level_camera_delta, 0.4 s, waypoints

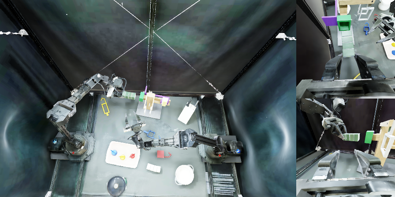R -91 1068 400, -33 -12 94, 94 6 34, 48. L -143 1045 537, 68 72 -17, -23 -1 -97, 37. Camera 1227, 3 90 44, 100 -3 0

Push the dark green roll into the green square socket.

R500500500500499500499 L500494508501498498498
